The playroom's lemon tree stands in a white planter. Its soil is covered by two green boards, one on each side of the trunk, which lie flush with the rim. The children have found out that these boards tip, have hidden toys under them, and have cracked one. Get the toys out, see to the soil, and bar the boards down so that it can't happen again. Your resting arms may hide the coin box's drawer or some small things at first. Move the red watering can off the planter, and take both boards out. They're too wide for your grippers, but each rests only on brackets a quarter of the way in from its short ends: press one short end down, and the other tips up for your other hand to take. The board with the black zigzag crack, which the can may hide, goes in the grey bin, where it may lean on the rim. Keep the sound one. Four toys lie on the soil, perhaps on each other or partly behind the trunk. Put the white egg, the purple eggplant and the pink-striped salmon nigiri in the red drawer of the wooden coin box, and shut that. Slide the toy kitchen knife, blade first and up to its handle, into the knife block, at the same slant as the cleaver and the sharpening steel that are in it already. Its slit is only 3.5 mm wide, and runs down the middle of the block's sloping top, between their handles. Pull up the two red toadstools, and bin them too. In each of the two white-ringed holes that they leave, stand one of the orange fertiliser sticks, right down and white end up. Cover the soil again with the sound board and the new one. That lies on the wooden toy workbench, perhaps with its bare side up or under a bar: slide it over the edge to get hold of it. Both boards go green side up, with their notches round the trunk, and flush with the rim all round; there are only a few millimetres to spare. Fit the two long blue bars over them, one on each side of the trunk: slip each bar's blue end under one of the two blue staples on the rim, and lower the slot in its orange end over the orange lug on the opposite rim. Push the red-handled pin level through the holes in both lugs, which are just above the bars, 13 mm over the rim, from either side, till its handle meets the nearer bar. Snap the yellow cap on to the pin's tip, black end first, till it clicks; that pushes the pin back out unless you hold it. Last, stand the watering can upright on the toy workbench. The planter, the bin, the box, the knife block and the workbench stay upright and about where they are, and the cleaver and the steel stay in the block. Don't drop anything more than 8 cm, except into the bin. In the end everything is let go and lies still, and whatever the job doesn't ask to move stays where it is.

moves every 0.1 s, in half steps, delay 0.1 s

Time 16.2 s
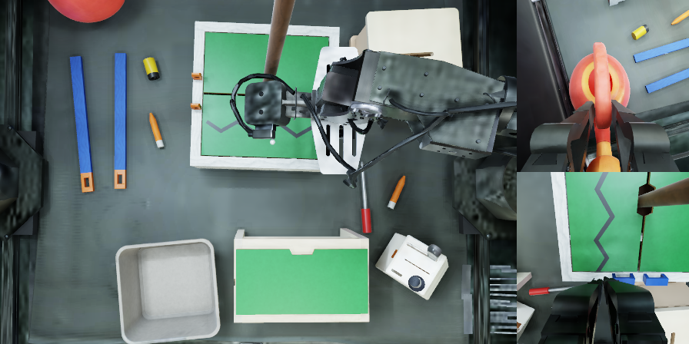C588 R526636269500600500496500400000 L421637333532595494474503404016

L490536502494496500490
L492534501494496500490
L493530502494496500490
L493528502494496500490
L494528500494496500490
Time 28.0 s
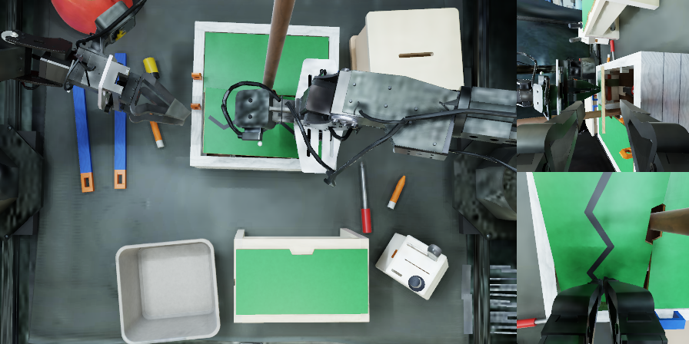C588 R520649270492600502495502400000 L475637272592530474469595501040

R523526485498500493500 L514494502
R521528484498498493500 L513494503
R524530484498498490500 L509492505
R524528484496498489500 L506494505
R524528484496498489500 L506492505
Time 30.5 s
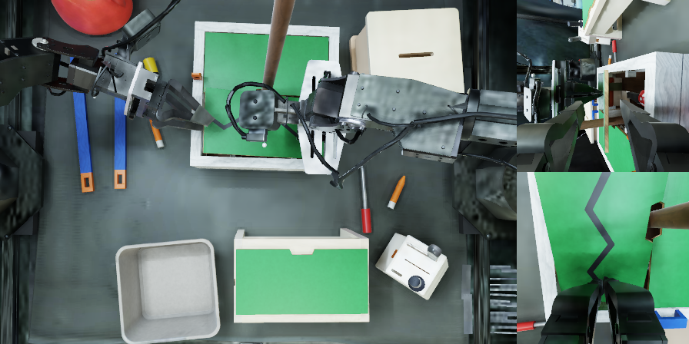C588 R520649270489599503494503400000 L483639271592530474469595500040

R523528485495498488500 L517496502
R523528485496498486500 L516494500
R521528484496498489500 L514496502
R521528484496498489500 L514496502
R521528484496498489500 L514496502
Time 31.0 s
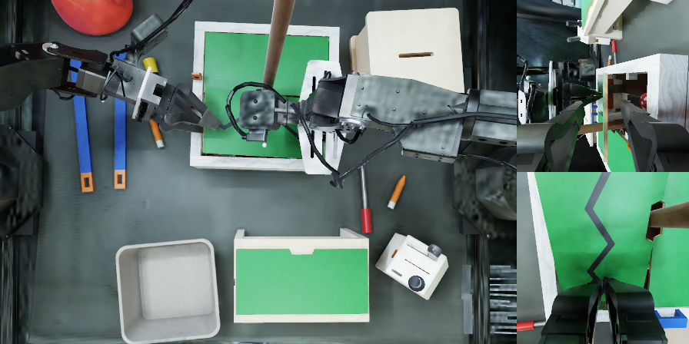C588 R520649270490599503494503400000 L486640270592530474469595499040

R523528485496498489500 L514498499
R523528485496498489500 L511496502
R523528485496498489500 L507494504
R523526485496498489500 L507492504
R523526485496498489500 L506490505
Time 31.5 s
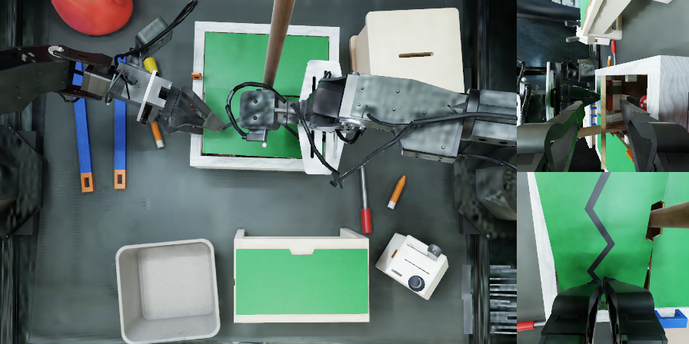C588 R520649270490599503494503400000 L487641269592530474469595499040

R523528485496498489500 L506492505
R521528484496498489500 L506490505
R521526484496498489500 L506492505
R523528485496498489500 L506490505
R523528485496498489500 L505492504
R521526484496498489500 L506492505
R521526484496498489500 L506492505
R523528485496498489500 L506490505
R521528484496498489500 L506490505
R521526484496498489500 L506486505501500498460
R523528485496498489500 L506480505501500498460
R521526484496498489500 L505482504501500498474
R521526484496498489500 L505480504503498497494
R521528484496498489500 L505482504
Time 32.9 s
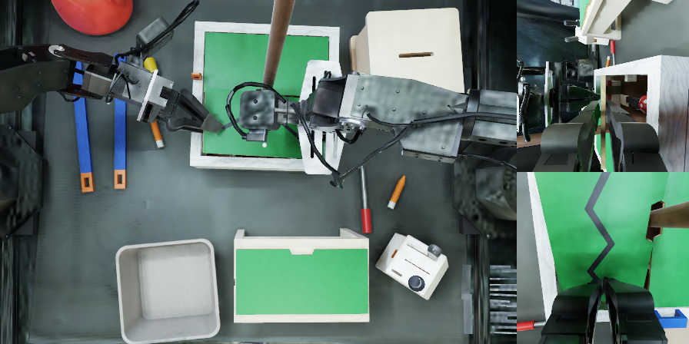C588 R520649270490599503494503400000 L487641269591531474468595499005

R521528484496498489500 L505480504
R526500485496498489500 L505482504
R529472485495498488500 L505482504
R527438487498498490500 L505460504
R518402492 L505436504
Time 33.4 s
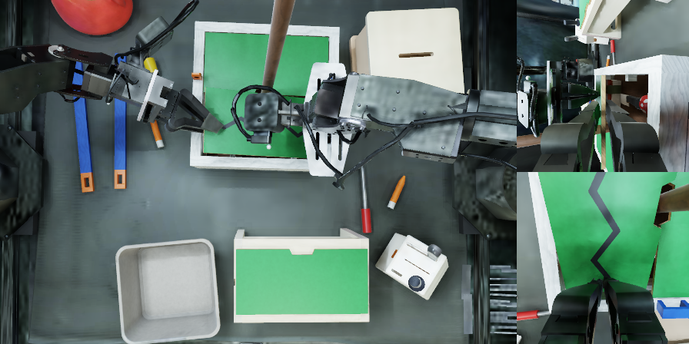C588 R524649269496600501494501400000 L487640269591531474467595499005

R541396493 L506420500502500494496
R571408495 L504418495505502494496
R579432497 L506428468504504495496
R581456498 L506440444504504495496
R560476501 L506454447503504497496
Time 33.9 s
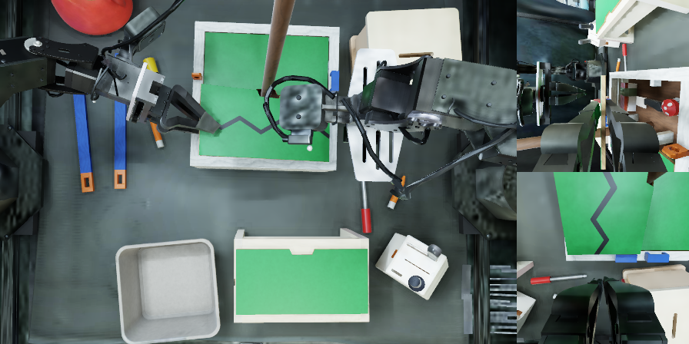C588 R535631267495600502496502400000 L487628266592531474468595498005

R534488500 L503456444497510497496
R515496497 L501456440492516501496
R510500498 L502450430490520499496
R507500498 L505456451495516496496
R507500498 L500456450496518499496
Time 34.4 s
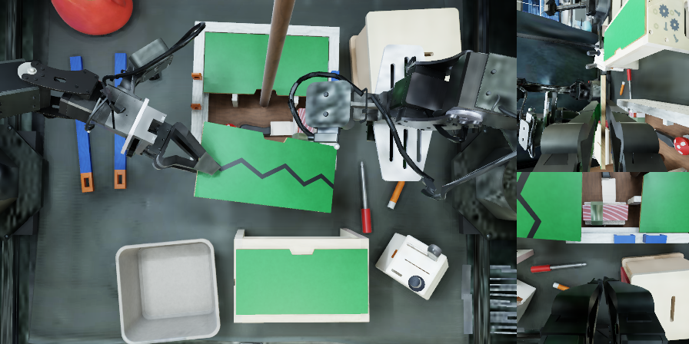C588 R540629267495600502495502400000 L487622251588530463466594496005

R507500498 L497452445492520503496
R507500498 L493444428492524503496
R507500498 L496456449497518500496
R507500498 L492456451497518503496
R507500498 L486454446495520509496
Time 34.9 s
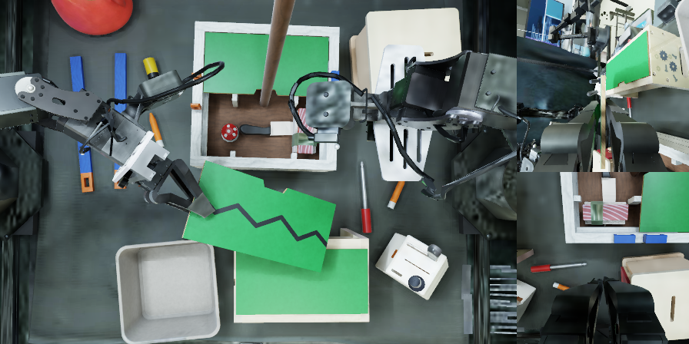C588 R540629267495600502495502400000 L486616239579532448460591495005

R506498500 L481450433495524509496
L473448430498524511496
L469450431500522516496
L470452437500522516496
L464456440503520518496
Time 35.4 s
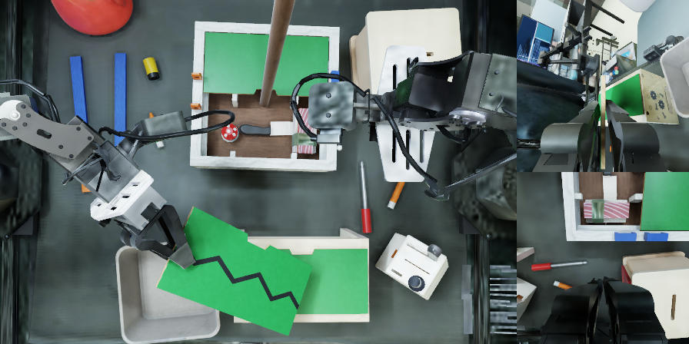C588 R541628267496600502495501400000 L479608222562540433445584499005

L459458444507516522496
L462460452508514518496
L456462457513510522496
L447466460518504528496
L443476465522496529496
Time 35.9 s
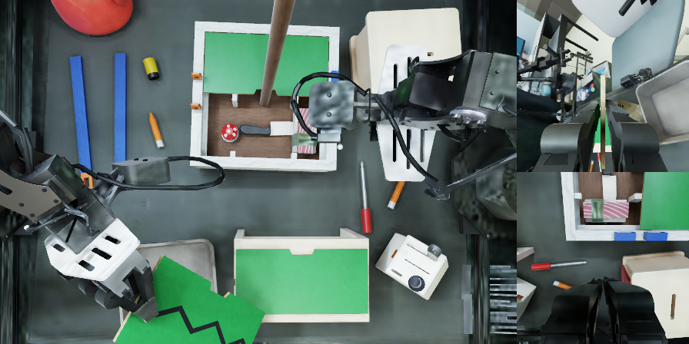C588 R541628267496600502495501400000 L469604212546554430429570508005

L445490472526492528496
L450506481529486525496
L452514485530482523496
L457524492531478519496
L461528493532476515496
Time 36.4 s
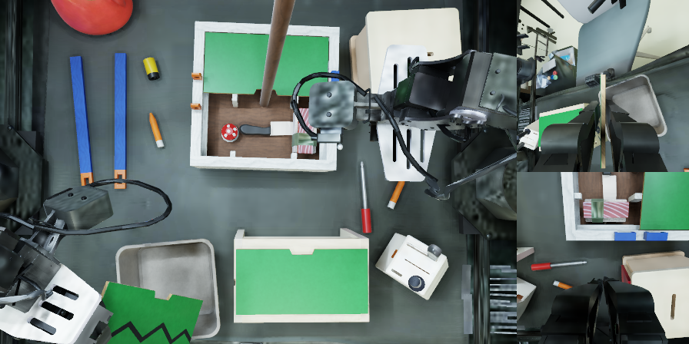C588 R541628267496600502495501400000 L455607205533577446412546512005

L472526499529474506496
L479526500527474499496
L493526502522476493496
L503528500519478490496
L514534496513484490496
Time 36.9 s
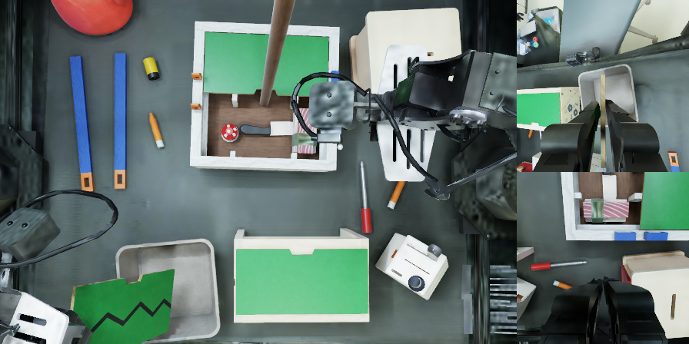C588 R541628267496600502495501400000 L449614203536588468408539502005

L519538493508490491496
L525536492505494494496
L523530491501496496496
L521526494
L520522496
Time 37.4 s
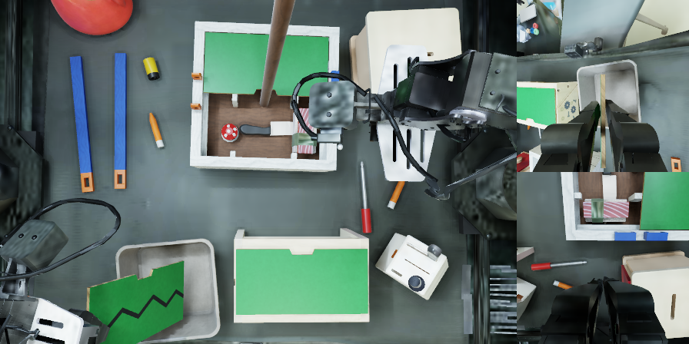C588 R541628267496600502495501400000 L451622202540588475409541499005

L518516497
L517516496
L515512497
L514512499
L511504499
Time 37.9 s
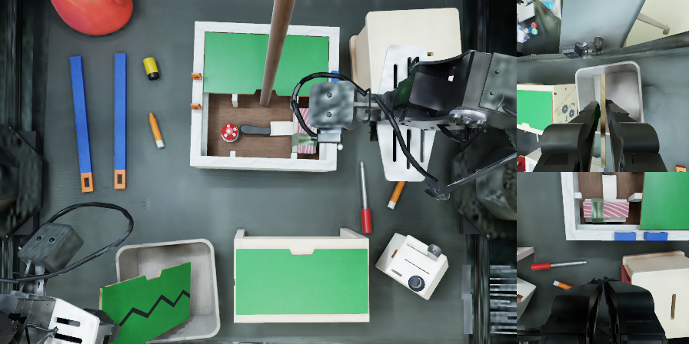C588 R541628267496600502495501400000 L453627200540588475409541499005

L511506499
L511506499
L511508499
L511508499
L511506499
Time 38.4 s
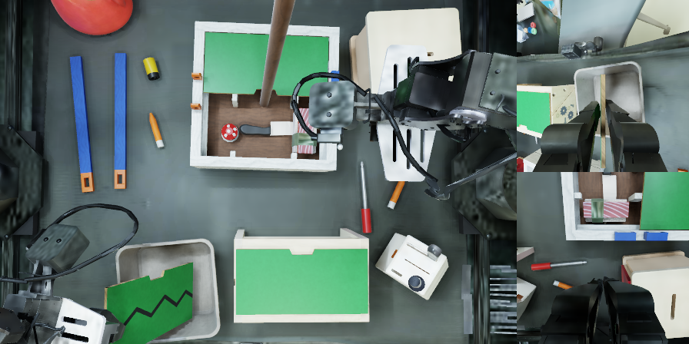C588 R541628267496600502495501400000 L454629200540588475409541499005

L510502501
L509498502
L509498502
L509496502
L509496502
L509496502
L509496502
L509496502
L507498501
L507498501
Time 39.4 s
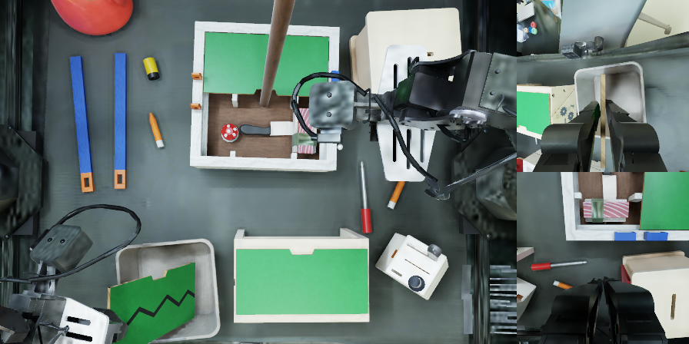C588 R541628267496600502495501400000 L454629200541588475409542499005

L504496501
hold
L503498503
hold
hold
L504496501
L504496501
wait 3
R501502530 L502496501501500498526
R503500558 L503494500500500500526
R502500581498502499500 L495480503500500500519
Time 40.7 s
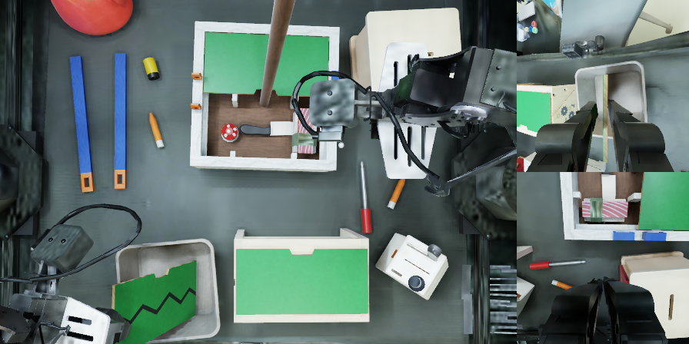C588 R542629269496600501497501400000 L455629200541588475409542498019

R498498588 L488464508
R498496585 L484454510
R494498584498502499500 L483448514
R488502585 L481448516
R487504583 L483448517500502500500
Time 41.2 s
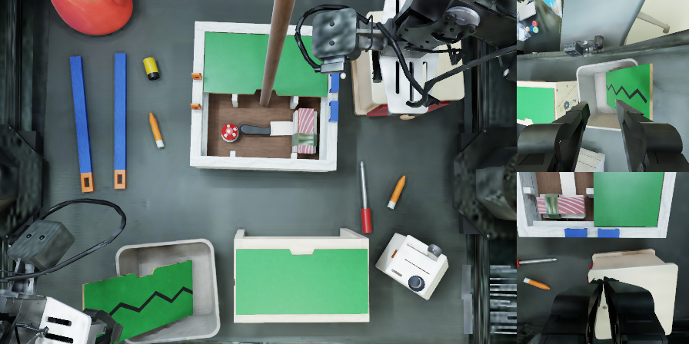C588 R542629287497600500496500400000 L452623202540588476409541498029

R464516564501502498500 L501466533499510510500
R442526543 L515482547498518517500
R441526523501498498500 L522492548498514517500
R443522509 L529508546490514515500
R445520500 L533522544482520511500
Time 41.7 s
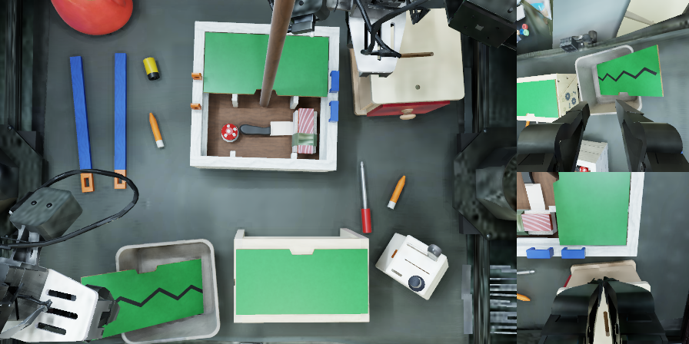C588 R535634298500600500495500400000 L453618211531591472406534508029

R447520497501500498500 L539528549481516510500
R456520496 L541524554477512502500
R463520497 L541520554474512496500
R467520498 L543520558472510492500
R476520500 L540518564474504488500
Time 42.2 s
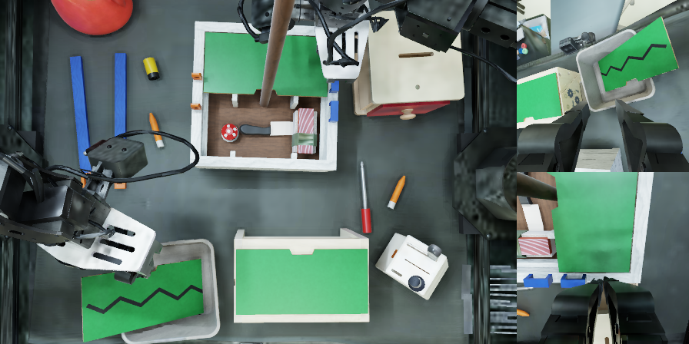C588 R527640298501600500496500400000 L462624223525587456408535517029

R483522498 L538514564475502484500
R487522500 L535510561476500482500
R494524498 L532508564479498479500
R497524495 L531504566481494476500
R498520493 L529500564483494477500
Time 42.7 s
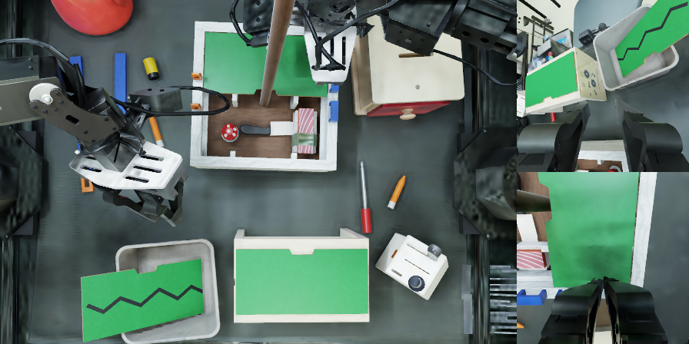C588 R525645299500600501496501400000 L471627238536574443415551513029

R500520494 L526500567487492475500
R498518496 L524498570489490472500
R498518496 L521498568491490474500
R498516496 L517498572494488474500
R498516496 L513498574495486472500
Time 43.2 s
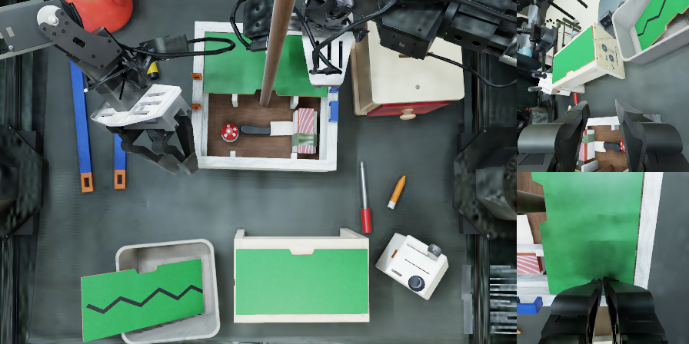C588 R525648298500600501496501400000 L476628255552562442426567506029

R498514496 L511496573497486473500
R498514496 L510500574497484473500
R500514494 L509502576498484472500
R498514496 L504502575499484473500
R500514494 L503504576501484474500
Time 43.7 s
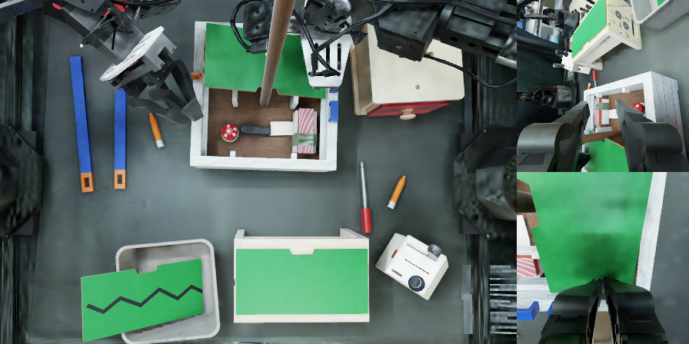C588 R525650299500600501496501400000 L479629272569550448441581500029

R500514494 L502506578504482474500
R500516494 L500508574504482474500
R498518496 L496510573505482475500
R498520496 L494510569505482478500
R500522494 L493510560506484481500
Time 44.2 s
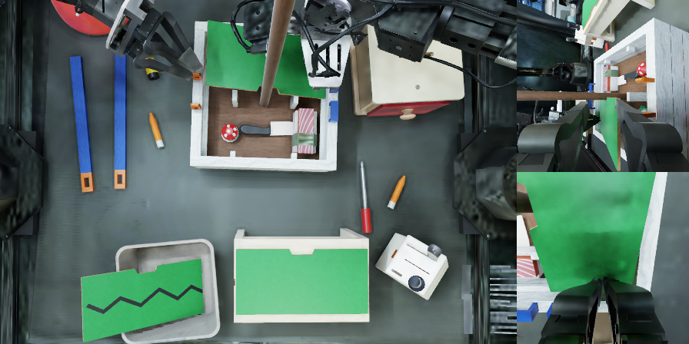C588 R525650299499600501496501400000 L479632289583539460457590498029

R498522496 L492508549506486484500
R498522496 L495500527502492489500
R498520496 L495500522502492491500
R498520496 L495500522502494491500
R498520496 L493502520502494491500
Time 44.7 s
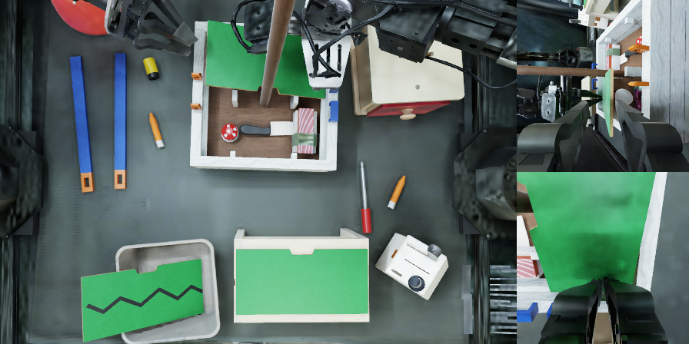C588 R525651299499600501496501400000 L477634298589534468464593499029

R498520496 L494500519501494493500
R498520496 L494498516502494494500
R498520496 L495496512502494494500
R498520496 L495496512502496494500
R498520496 L495498512502496494500
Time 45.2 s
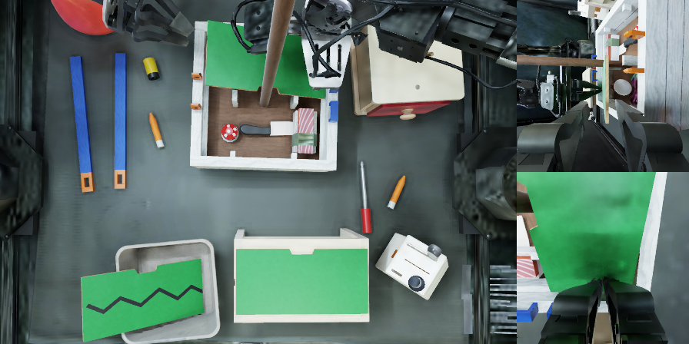C588 R525651299499600501496501400000 L476636302590532472467594500029

R498520496 L495498512502496494500
R498520496 L498494509501496493500
R498520496 L497494503
R498520496 L497494500
R498520496 L497492497
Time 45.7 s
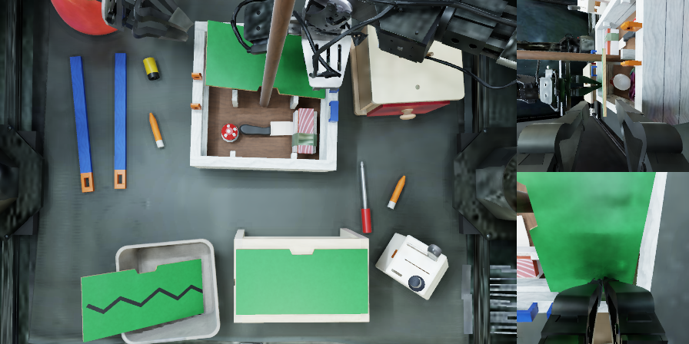C588 R525651299499600501496501400000 L476636304592531474468595500029

R498520496 L498492499
R498520496 L498492499
R498520496 L498492499
R498520496 L498492499
R498520496 L498492499
R498522496 L498492499
R498522496 L498492499
R498520496 L498492499
R498520496 L498494499
R498520496 L500494500
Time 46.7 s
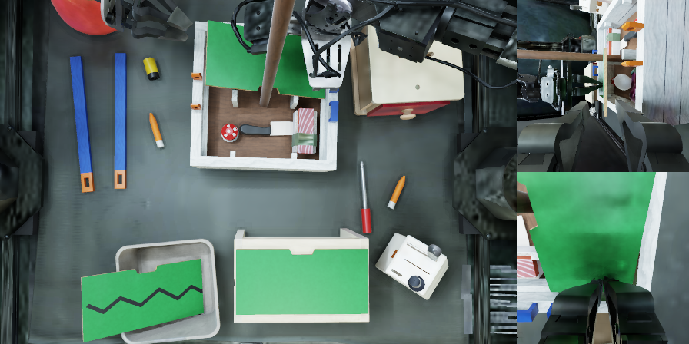C588 R525651299499600501496501400000 L476636304592530474469595500029

R498520496 L498494499
R498520496 L498494499
R498520496 L500496500
R498520496 L501496498
R498520496 L501494498
R498520496 L501494498
R498520496 L501496498
R498520496 L501496498
R498520496 L515496495501500498512
R498522496 L530498489502500501512
R498520496 L539504486502502501507
R498520496 L541506483
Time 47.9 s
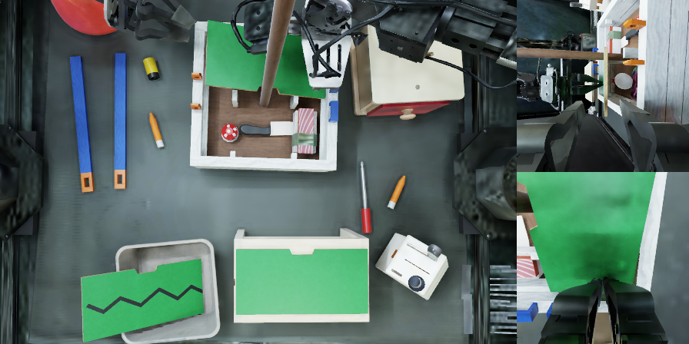C588 R525651299499600501496501400000 L478636304592530475469595499040

R500520494 L536506489
R498520496 L532504490
R498522496 L528502492
R498520496 L526504494
R498522496 L524502494
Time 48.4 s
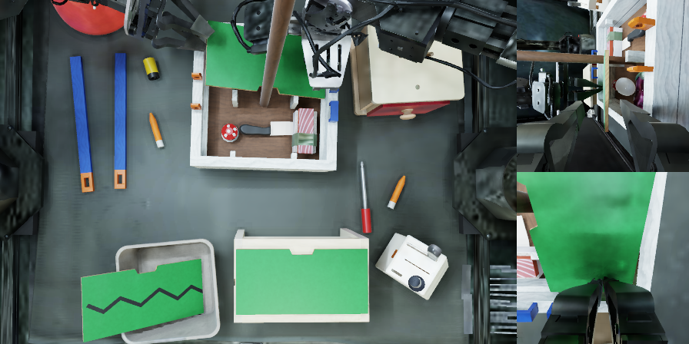C588 R525651299499600501496501400000 L483638302592530475469595499041

R498520496 L521500494
R498520496 L518498494
R500520494 L519500493
R500520494 L521502494
R500522494 L519502493
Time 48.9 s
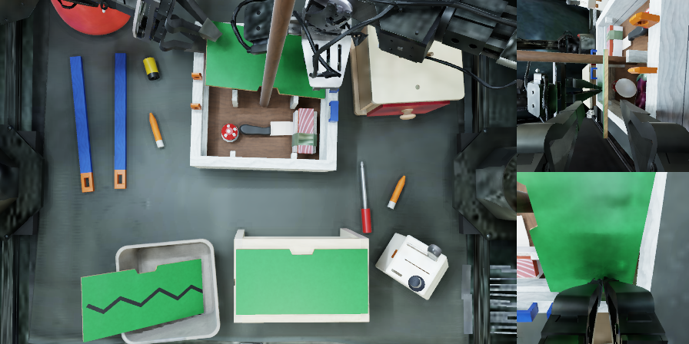C588 R525651299499600501496501400000 L486640301592530475469595499041

R500522494 L515500495
R498522496 L511496496
R498522496 L510496498
R498522496 L508496497
R500522494 L508496497
R498522496 L508496497
R500522494 L508496497
R500522494 L508496497
R500522494 L508494497
R498522496 L507496495
